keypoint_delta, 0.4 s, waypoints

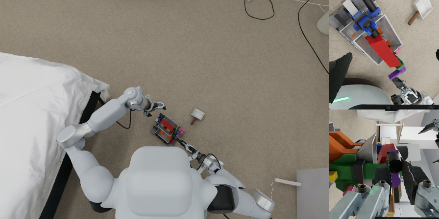R 97 1298 251, -78 0 63, 0 -100 1, 17. L -35 1183 406, 43 90 2, 87 -42 27, 101. Camera 1495, 0 94 34, 100 0 0

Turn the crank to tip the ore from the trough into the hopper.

R502487500499488501499513500 L500500500504498501496502498
